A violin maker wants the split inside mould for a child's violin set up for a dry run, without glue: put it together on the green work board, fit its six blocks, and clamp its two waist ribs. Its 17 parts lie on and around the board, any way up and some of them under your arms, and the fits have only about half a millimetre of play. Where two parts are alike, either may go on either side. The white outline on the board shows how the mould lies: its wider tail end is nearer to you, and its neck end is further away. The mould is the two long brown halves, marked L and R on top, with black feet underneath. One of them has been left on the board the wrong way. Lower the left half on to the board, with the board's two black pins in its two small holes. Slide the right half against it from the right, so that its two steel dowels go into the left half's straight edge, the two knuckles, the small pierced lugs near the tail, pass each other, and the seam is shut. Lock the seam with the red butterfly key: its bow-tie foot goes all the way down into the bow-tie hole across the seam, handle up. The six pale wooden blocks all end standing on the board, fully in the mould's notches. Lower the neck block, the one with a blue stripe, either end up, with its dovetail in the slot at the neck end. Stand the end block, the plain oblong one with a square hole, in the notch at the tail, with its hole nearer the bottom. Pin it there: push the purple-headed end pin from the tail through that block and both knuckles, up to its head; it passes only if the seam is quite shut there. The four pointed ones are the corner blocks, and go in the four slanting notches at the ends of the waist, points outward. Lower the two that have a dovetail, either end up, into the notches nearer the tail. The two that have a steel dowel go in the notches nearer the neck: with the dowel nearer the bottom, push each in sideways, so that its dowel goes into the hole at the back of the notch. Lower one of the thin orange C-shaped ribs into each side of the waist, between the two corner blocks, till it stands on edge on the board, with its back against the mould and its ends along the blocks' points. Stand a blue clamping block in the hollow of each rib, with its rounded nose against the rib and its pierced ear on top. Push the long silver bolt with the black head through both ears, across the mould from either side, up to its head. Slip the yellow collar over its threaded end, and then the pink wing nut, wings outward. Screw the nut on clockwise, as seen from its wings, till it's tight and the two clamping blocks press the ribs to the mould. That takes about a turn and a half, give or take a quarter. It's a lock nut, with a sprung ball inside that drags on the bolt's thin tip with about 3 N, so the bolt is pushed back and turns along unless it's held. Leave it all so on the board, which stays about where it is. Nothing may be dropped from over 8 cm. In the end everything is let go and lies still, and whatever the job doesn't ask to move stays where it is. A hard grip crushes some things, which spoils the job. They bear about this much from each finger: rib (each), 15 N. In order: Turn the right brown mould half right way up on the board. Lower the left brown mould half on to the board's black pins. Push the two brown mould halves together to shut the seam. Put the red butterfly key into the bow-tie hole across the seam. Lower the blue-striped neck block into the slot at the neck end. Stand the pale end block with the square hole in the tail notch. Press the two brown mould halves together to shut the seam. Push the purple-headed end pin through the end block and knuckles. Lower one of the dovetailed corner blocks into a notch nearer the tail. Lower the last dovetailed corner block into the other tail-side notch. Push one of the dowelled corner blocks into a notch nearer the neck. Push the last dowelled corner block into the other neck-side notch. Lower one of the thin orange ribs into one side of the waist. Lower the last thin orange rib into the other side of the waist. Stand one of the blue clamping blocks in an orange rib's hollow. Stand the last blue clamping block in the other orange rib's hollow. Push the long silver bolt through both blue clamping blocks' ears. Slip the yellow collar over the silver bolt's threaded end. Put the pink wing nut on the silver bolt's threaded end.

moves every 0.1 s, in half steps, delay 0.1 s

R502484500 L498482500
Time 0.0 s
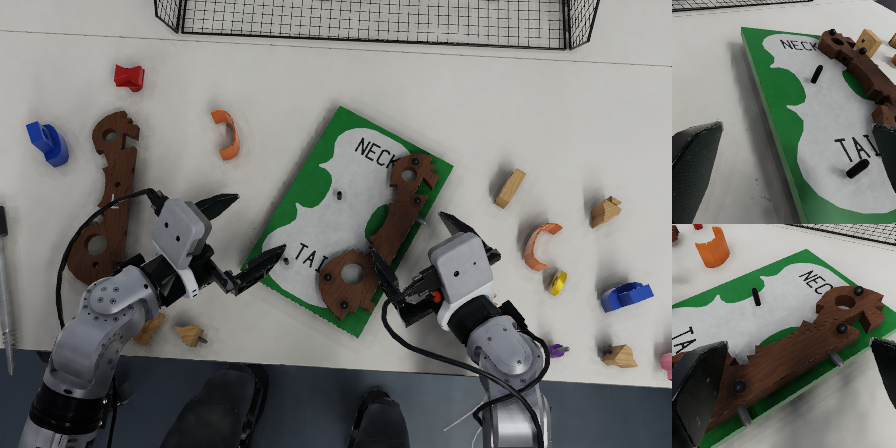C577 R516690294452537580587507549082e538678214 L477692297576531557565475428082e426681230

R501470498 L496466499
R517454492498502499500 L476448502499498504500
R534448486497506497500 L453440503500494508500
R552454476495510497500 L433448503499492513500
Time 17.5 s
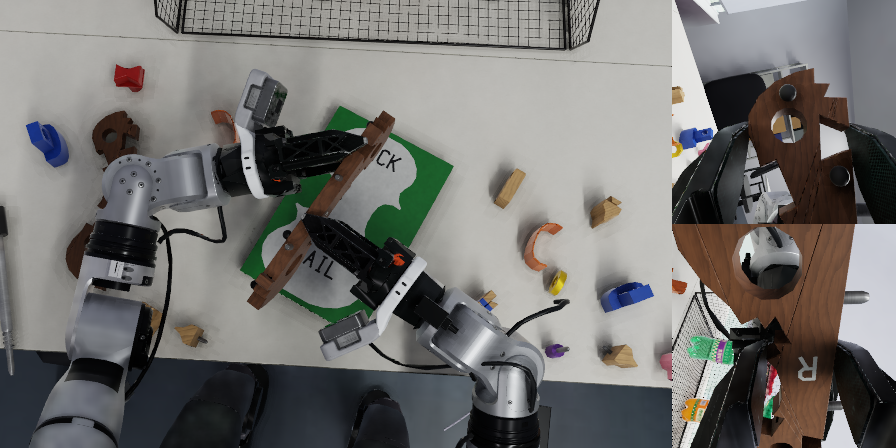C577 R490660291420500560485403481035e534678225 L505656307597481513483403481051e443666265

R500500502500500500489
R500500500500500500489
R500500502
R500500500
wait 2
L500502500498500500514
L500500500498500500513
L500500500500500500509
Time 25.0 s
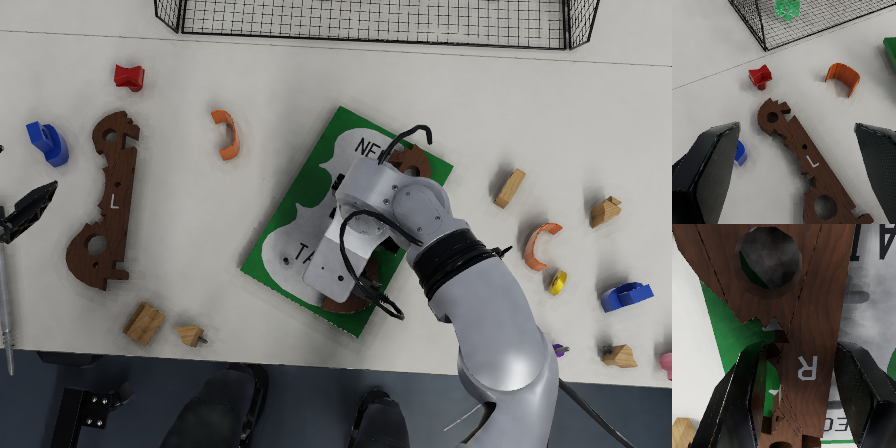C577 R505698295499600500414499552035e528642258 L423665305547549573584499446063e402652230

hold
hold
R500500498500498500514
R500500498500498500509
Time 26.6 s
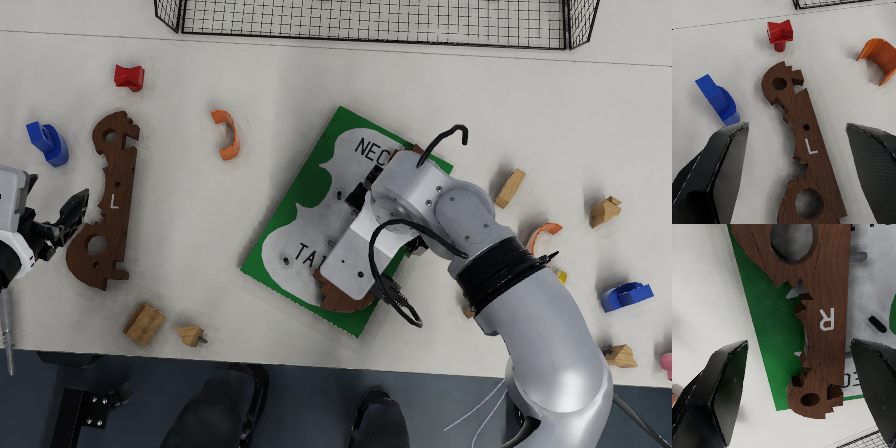C577 R511688294491600504425491565059e539636253 L428681304519561577597498477053e409666233

R525486484504538526500 L530574479477472505500
R527486483504538526500 L532570480479474507500e536536506
R526482488506538527500 L523548484485486508500e505506495
R526482488506538527500 L521522491492496502500
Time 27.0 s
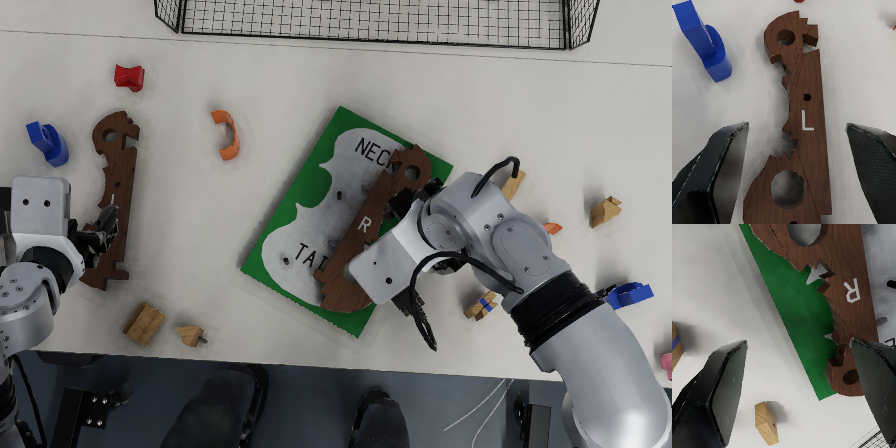C577 R518686291479597509444480581059e548634245 L430692301503570572600501495053e416673235

R526480490506538527500 L518508498
R526480490506538527500 L518504496499504496500
R528480489506538527500 L516504496499506496500e486488495
R528480489508538527500 L514502497500506498500e485484495
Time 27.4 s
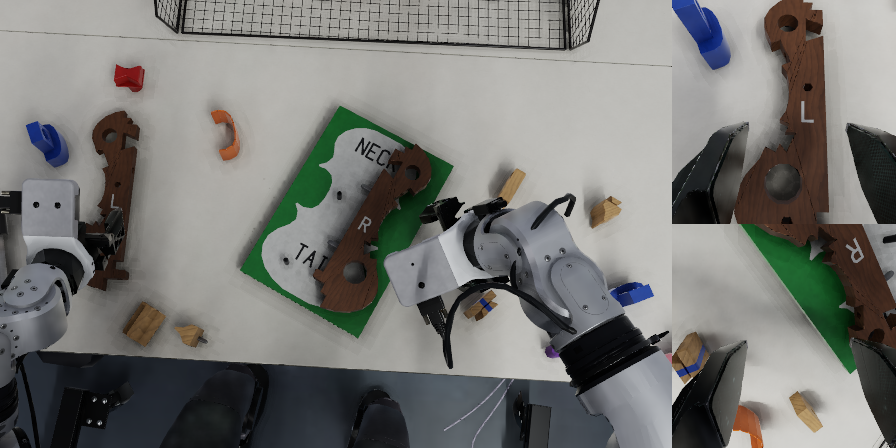C577 R524684288470594517465472590059e554633238 L430692301502570571600501497053e415673234

R529480491508538527500 L512500499
R531480491508538527500 L510502500
R531478493506538527500 L504500501
R533478492506538527500
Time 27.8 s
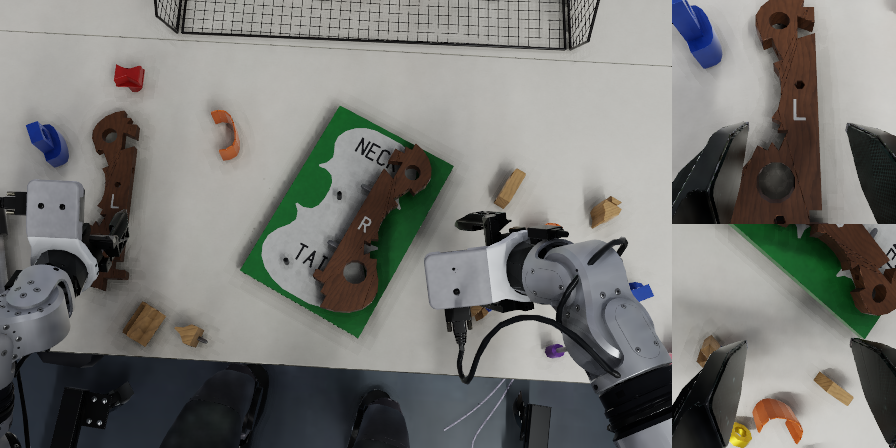C577 R531681285461587530495466594059e559632228 L432692301504570571600500495053e413671234

R531478493508538527500
R533480490508540527500
R533478490508538525500
R533478490508538525500
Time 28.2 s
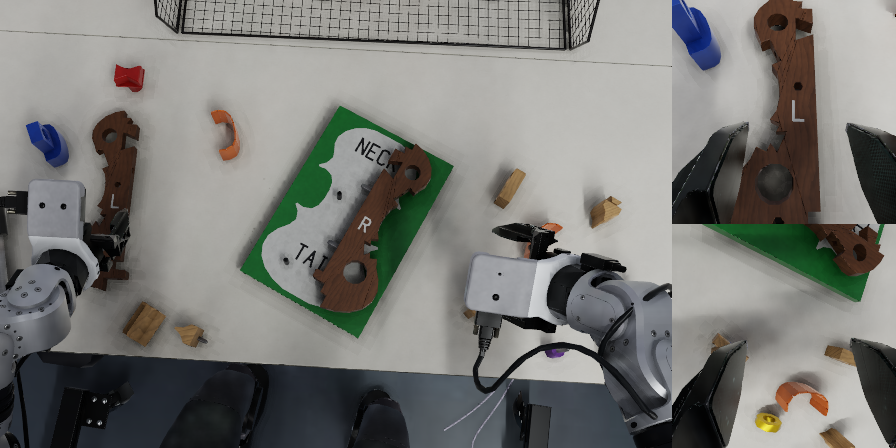C577 R538678283458580542522464591059e560629219 L432692301504570571600500494053e413671234

R533478490508538525500 Le491492498
R535480492508538527500 Le491492498
R537480491506538527500
R539480489506540527500
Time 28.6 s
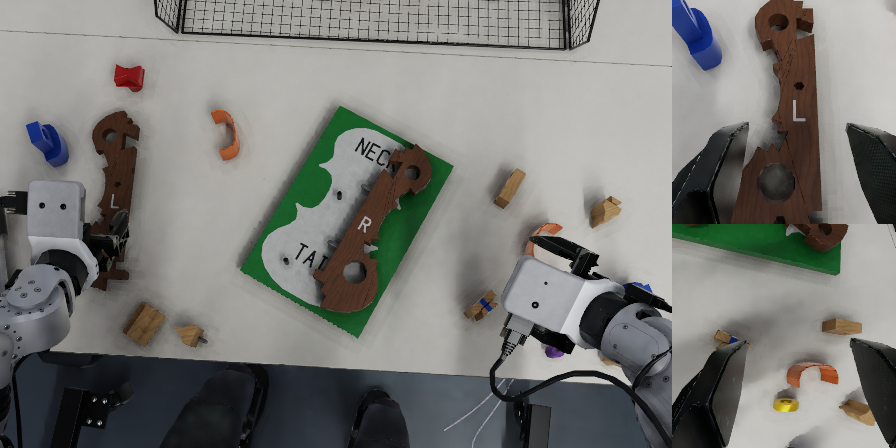C577 R543675281457572554547466582059e560626212 L432692301504570571600500494053e412670234

R542482488506542525500
R540484489506540525500
R538484487506540525500
R542484486506540525500
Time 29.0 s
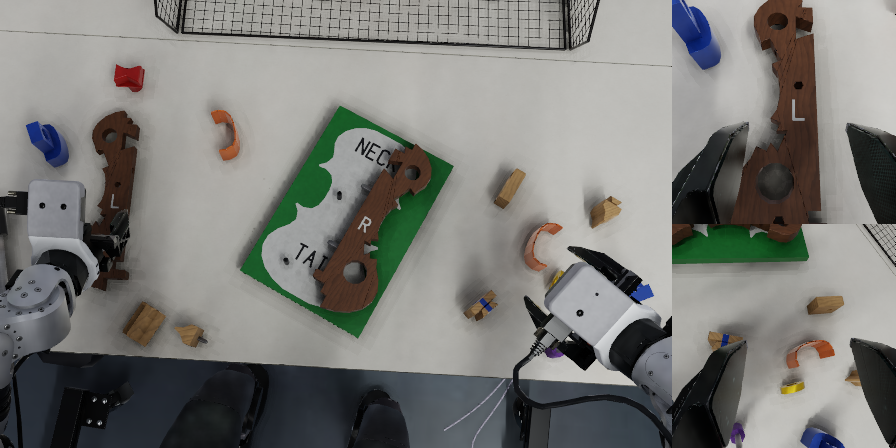C577 R550672279462565566569472567059e559623207 L432692301504570571600500494053e412670233

R542484486506540525500
R542486486506540525500
R544486486503542524500
R546486485503542524500
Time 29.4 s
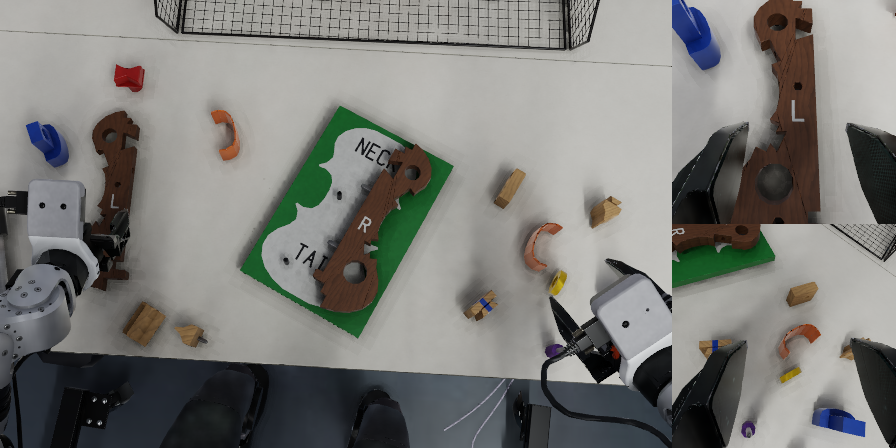C577 R557670277470557576586482548059e557621204 L432692301504570571600500494053e412670233

R544488486503538524500
R540492485503534520500
R534494486502528516500
R524498490500520510500
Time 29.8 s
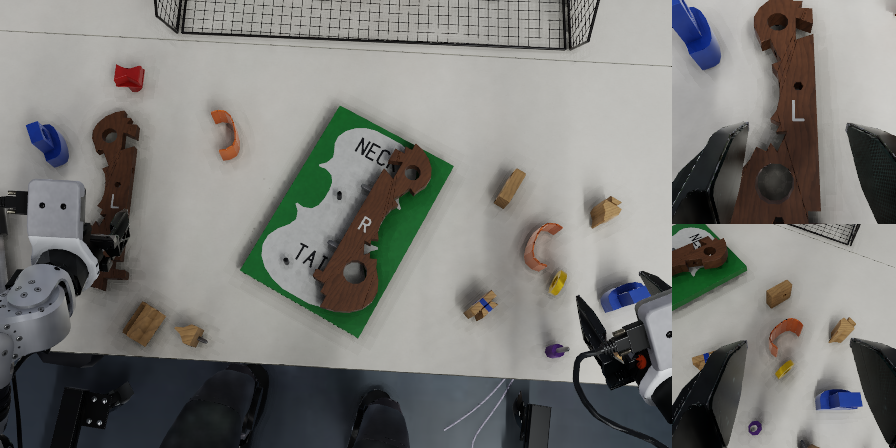C577 R563667275479552582595492530059e556619202 L432692301504570571600500494053e412670233

R521498491500516508500
R521498491499516506500
R524498488500518508500
R524500488500518508500
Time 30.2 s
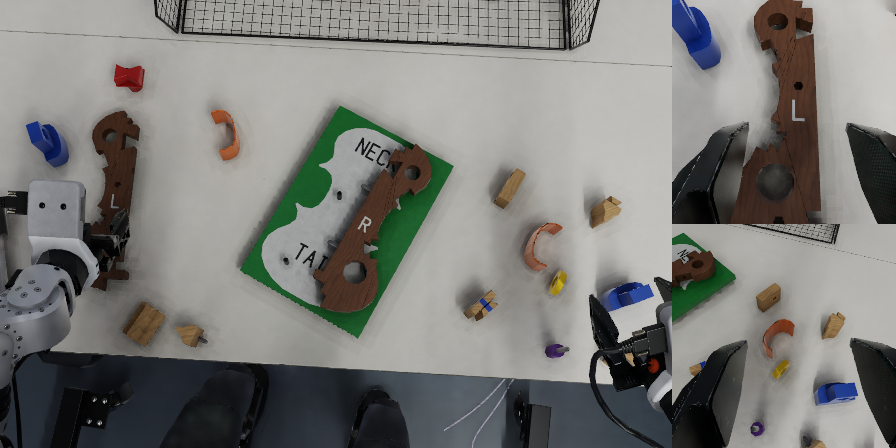C577 R565666275482550585598497522059e555618201 L432692301504570571600500494053e412670233

R524500488500518508500
R518500490499514504500
R515500492499508502500
R511502493
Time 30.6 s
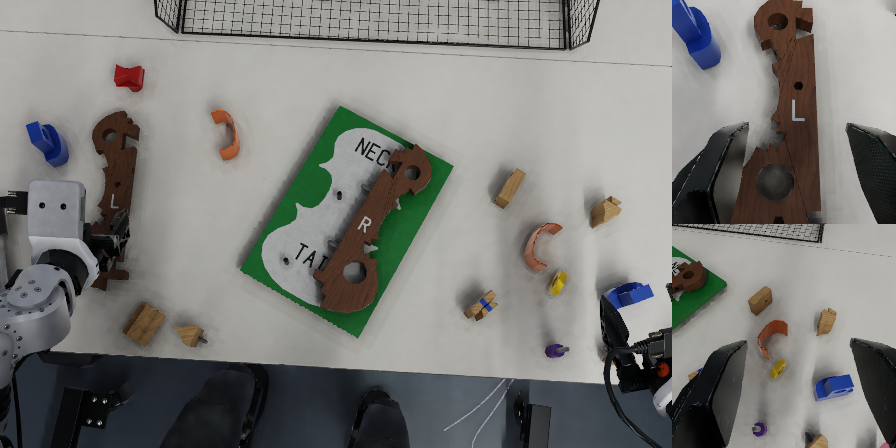C577 R567666274486549586599501515059e555618200 L432692301504570571600500494053e412670233

R511504493
R509504494
R509504494
R507504496
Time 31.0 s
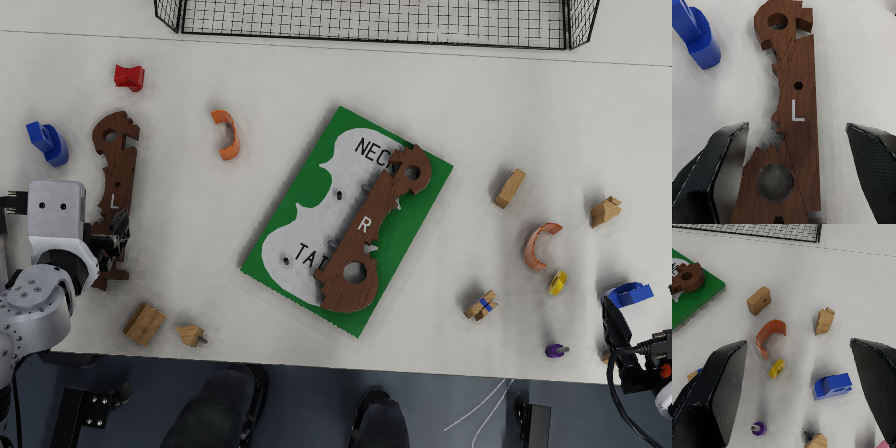C577 R567666273487549586599501515059e555618200 L432692301504570571600500494053e412670233

R505500497
hold
hold
hold
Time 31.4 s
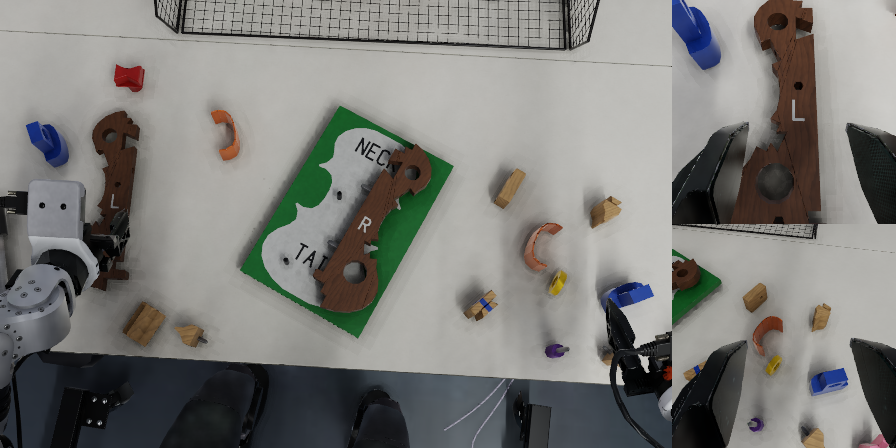C577 R568666273488550586599501514059e555618200 L432692301504570571600500494053e412670234

hold
L502512508
L502526516
L497534523
L497532521
L498524517
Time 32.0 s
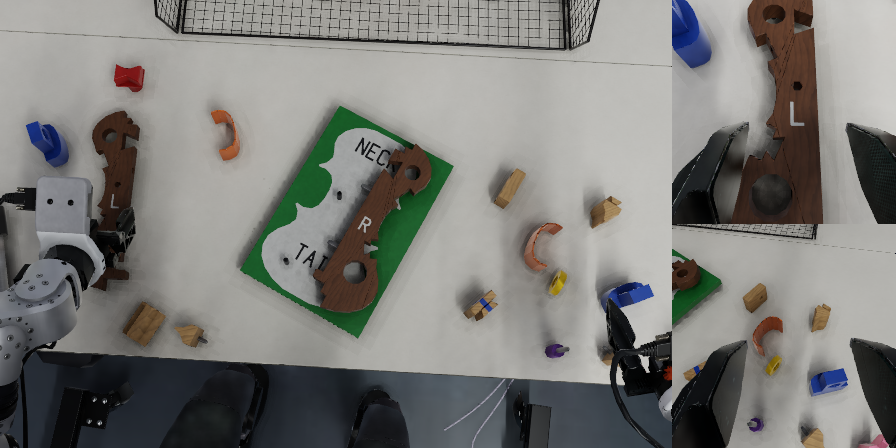C577 R568666273488550586599501514059e555617200 L432697303505571570600499494053e413671234

L499518515
L499514515
L499514515
L501512512
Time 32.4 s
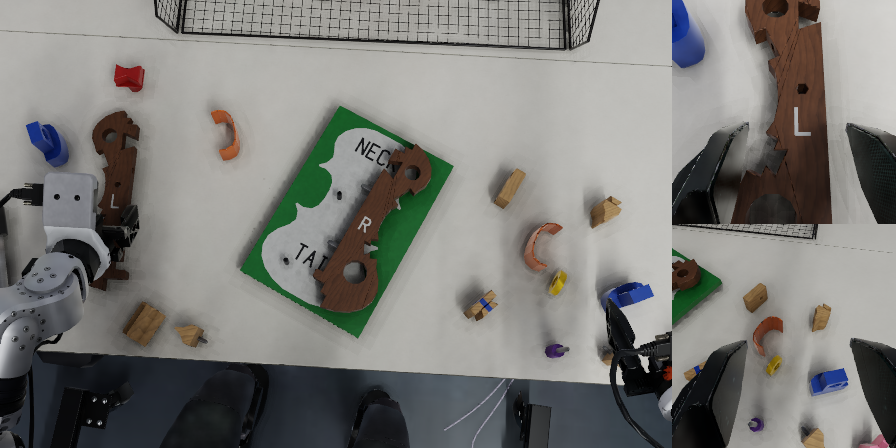C577 R568666273488550586599501514059e555617200 L432701305504571570600500494053e414671235

L501512512
L501510512
L500508510
L499502506502500500469
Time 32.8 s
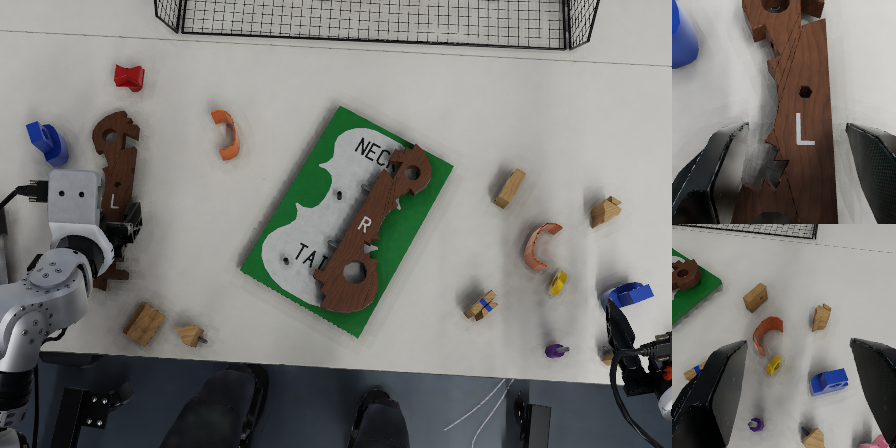C577 R568666273488550586599501514059e555617200 L432703307504571570600500494053e414672235

L501498504502500500469
L501496504502500500482
L499496504502500501489
L499496504502500501489
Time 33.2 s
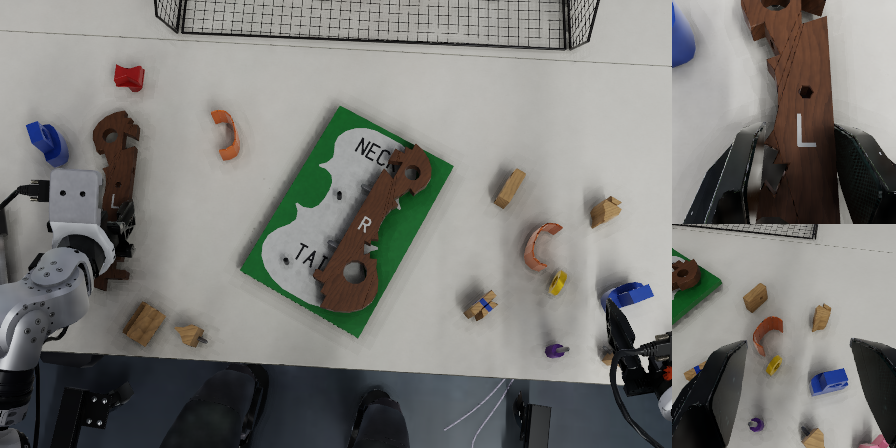C577 R568666273488550586599501514059e555617200 L433703307505571570600499494035e414672235

L499496504502498501489
L501498504
hold
hold
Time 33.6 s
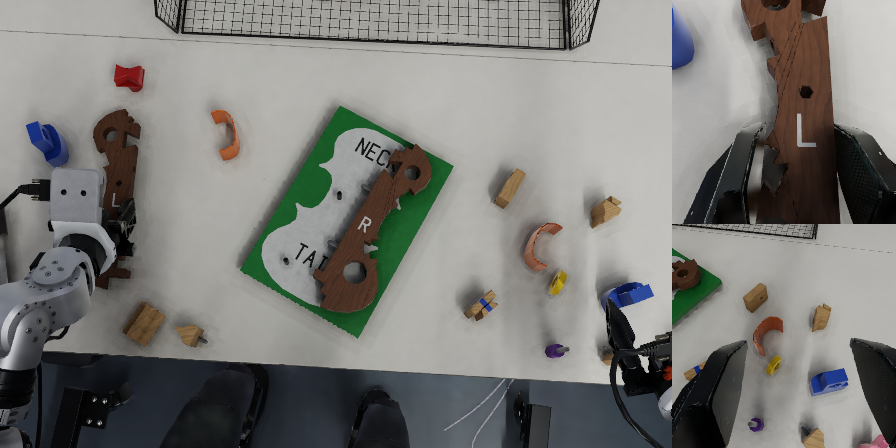C577 R568666273488550586599501514059e555617200 L433703307504571571600499494035e415672236

hold
hold
L502482500
L504466499
L524450497499506496490
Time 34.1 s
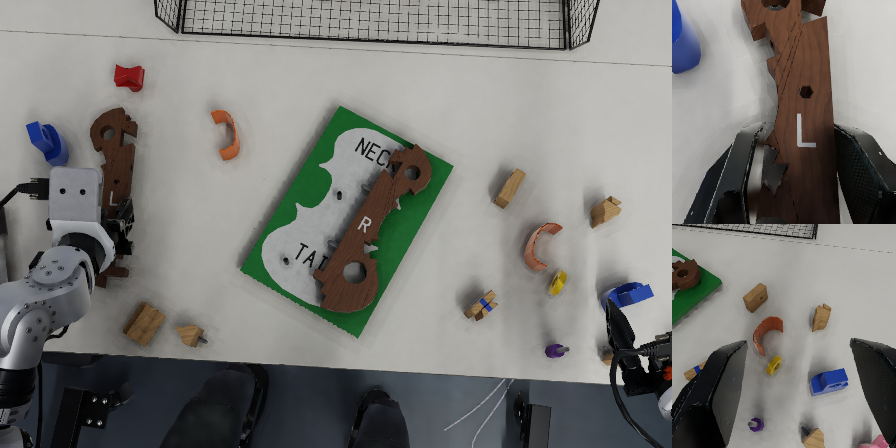C577 R568666273488550586599501514059e555617200 L433701307503570571600501495035e415672237

L540442495499508496490
L564454491497514497490
L577468488498518499490
L579482488496520499490
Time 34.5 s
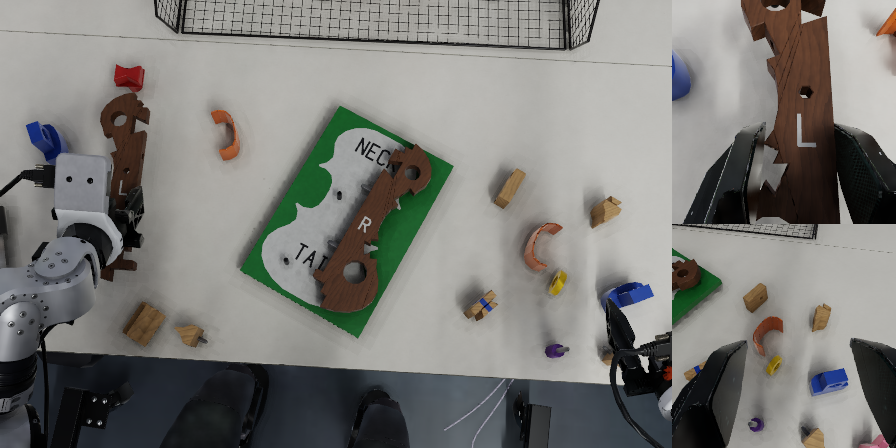C577 R568666273488550586599501514059e555617200 L439692308507570572600500491035e417672242

L583488487496522499490
L587490486496522499490e520496532
L589494485496522499490e520496532
L591494485495520497490
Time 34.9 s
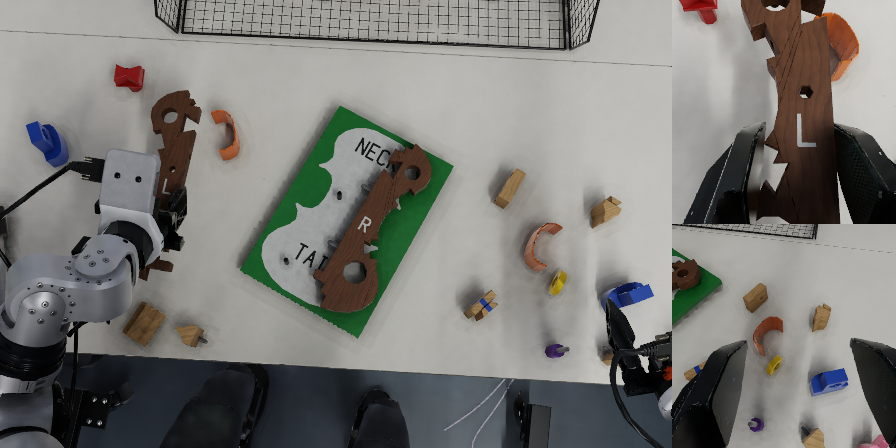C577 R568666273488550586599501514059e555617200 L455688306515570570598500478035e423673248

L591496487495520497490
L591500485493520497490
L587504486494520499490
L589506485494520499490
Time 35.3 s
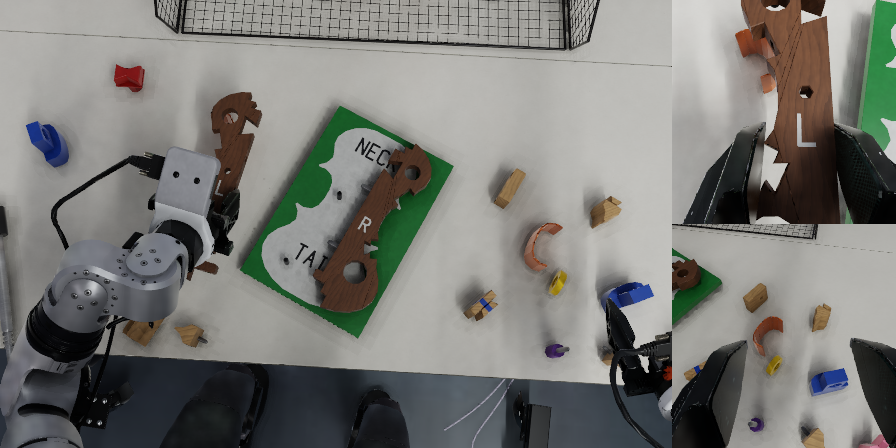C577 R568666273488550586599501514059e555617200 L470687305523570568595499468035e429672254

L588504488496520501490
L584506489496520501490
L572510491498518500490
L562510492498516500490
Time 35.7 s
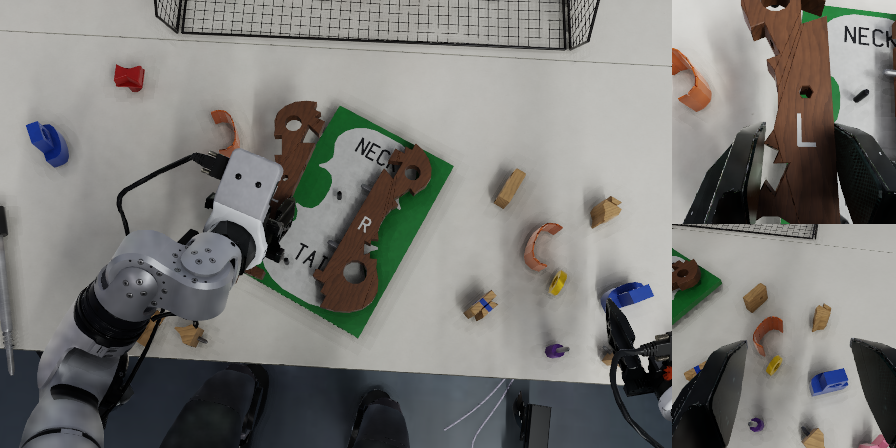C577 R568666273488550586599501514059e555617200 L484687303531571563591498458035e437672258

L552508494499512502490
L536504496500508502490
L528510496500506500490
L524510497500506500490
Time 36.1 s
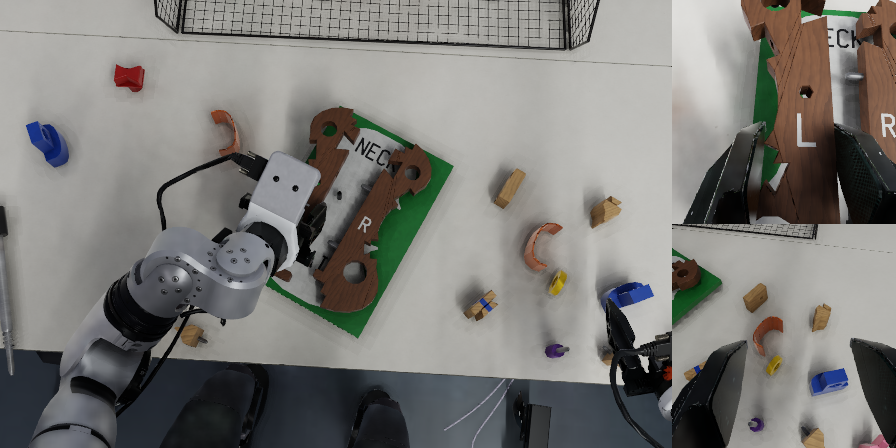C577 R568666273488550586599501514059e555617200 L490688303533571562589499454035e441672259

L526512496498506499490
L524510497
L522508497500506500490
L522506497
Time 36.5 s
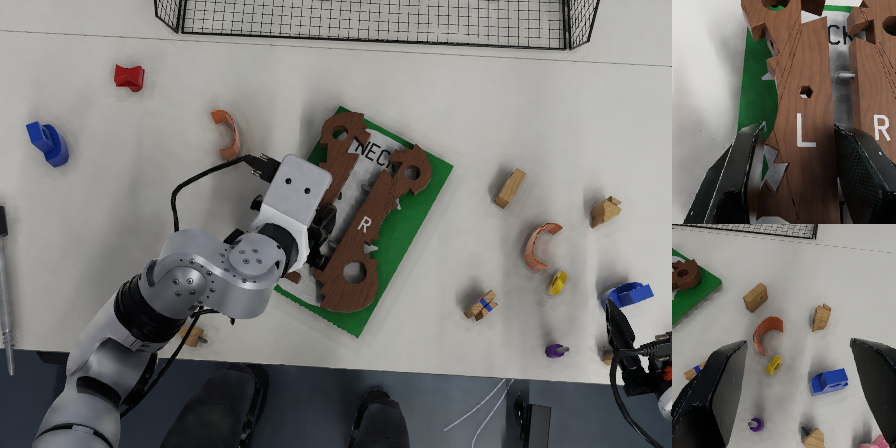C577 R568666273488550586599501514059e555617200 L493690303535572560588498452035e443673259

L522506497
L520504497
L514502499
L510498500
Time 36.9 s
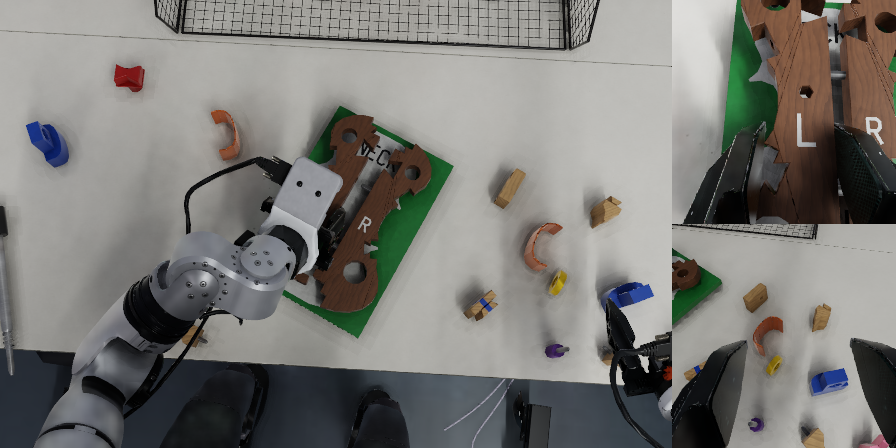C577 R568666273488550586599501514059e555617200 L495692303535572560587499451035e444673259

L510496498
L510496498
L510496498
L508498498
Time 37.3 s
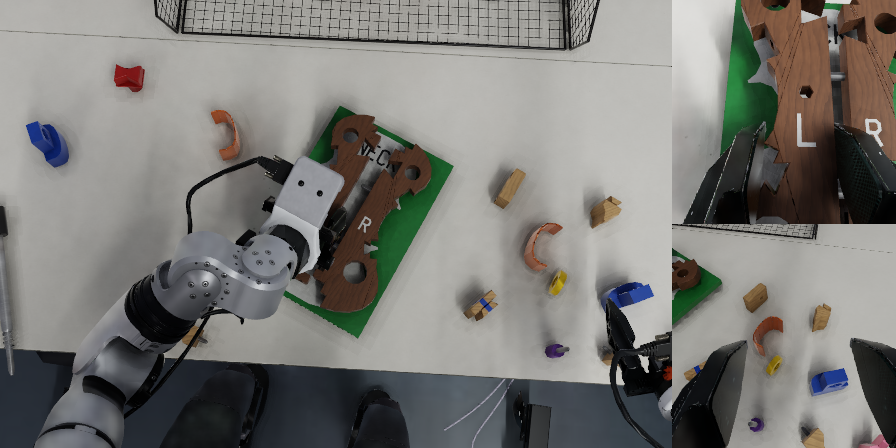C577 R568666273488550586599501514059e555617200 L495692303535572560587499451035e444673259

L503498497
L501500498
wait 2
L498504499
L494508499500502502490
L494512499
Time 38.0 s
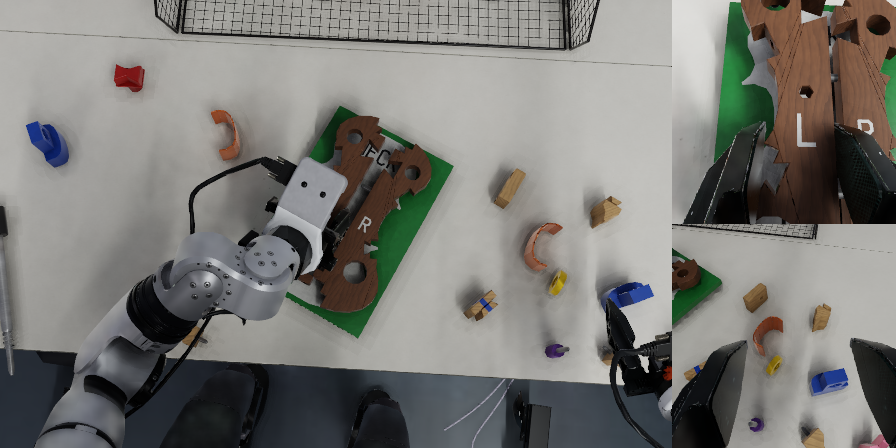C577 R568666273488550586599501514059e555617200 L496692302536571560587498450035e444673259

L494512501
L496512501
L496512501
L494512501
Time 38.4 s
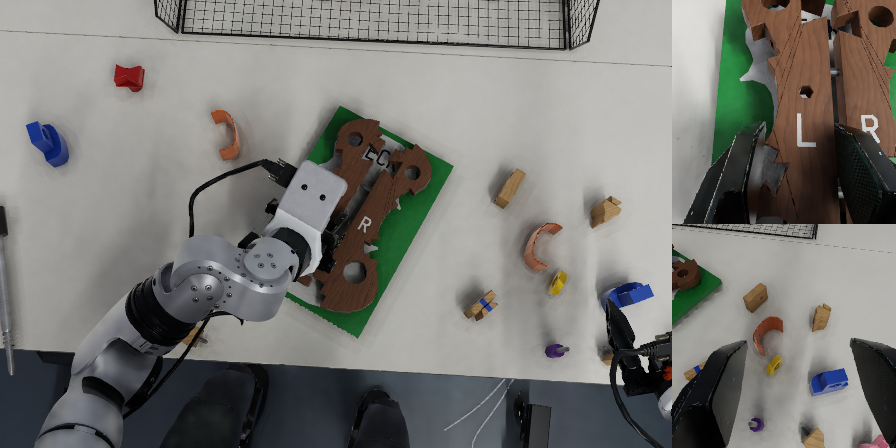C577 R568666273488550586599501514059e555617200 L496693302536571560586499449035e443673259

L494512501
L494512501
L494512501
L494512501
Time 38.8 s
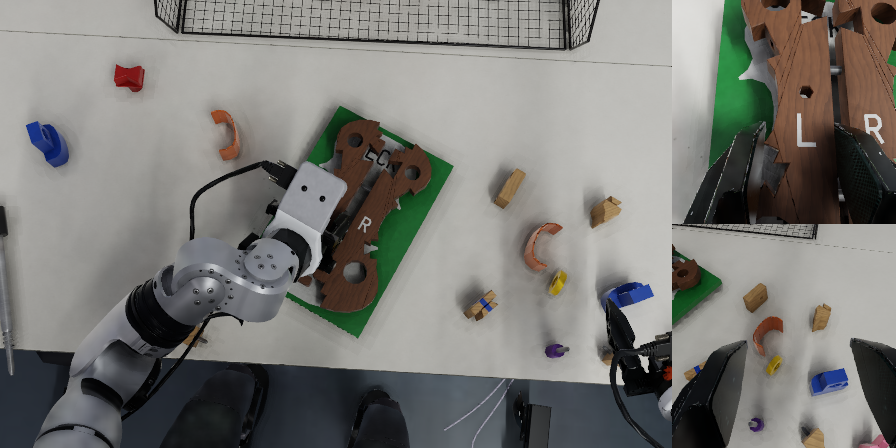C577 R568666273488550586599501514059e555617200 L496694302537571561586499449035e443673258

L494512499
L493512497
L493512497
L493512497
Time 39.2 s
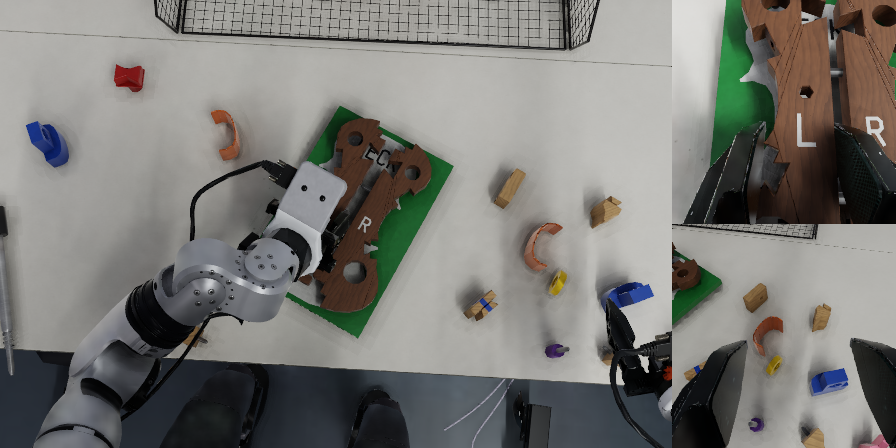C577 R568666273488550586599501514059e555617200 L496694302537570561586499449035e443673259

L493512497
L493512497
L493512497
L498502499
L500492500
L498490500
L496490501
L494496501
L496498501
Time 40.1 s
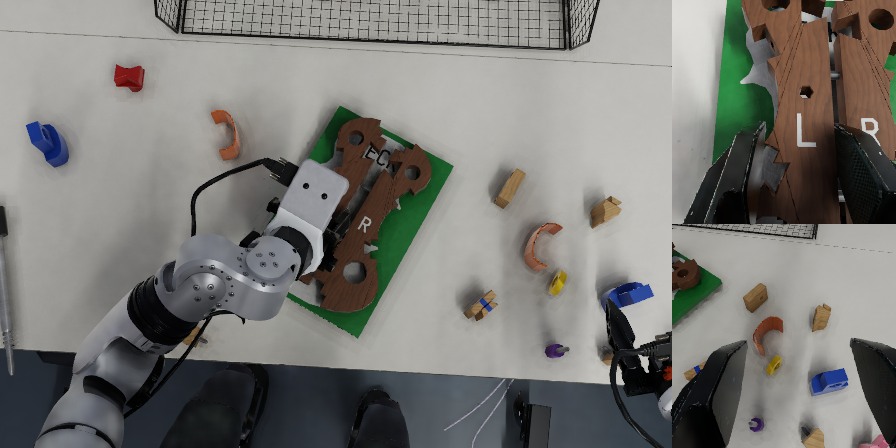C577 R568666273488550586599501514059e555617200 L496693302536571560586499449035e444673259

L496498501
L496500501
hold
hold
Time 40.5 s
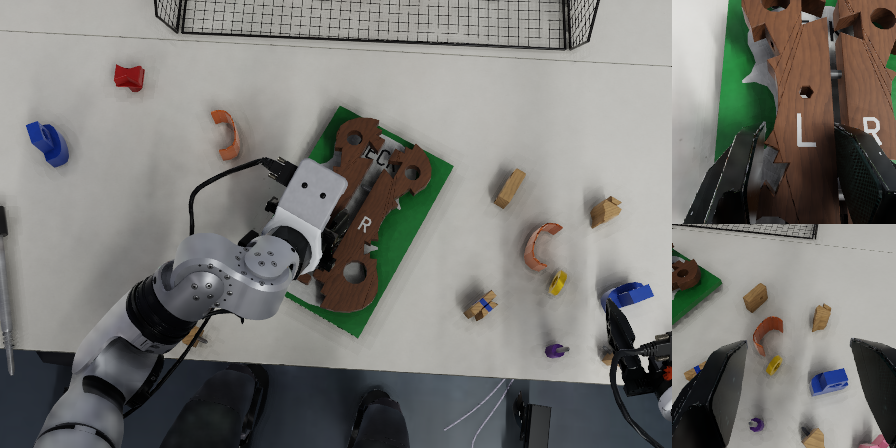C577 R568666273488550586599501514059e555617200 L496693302536572560586500449035e444673259

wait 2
L498504500
L496506499500498500490
L496510499
L498510500
L499508502
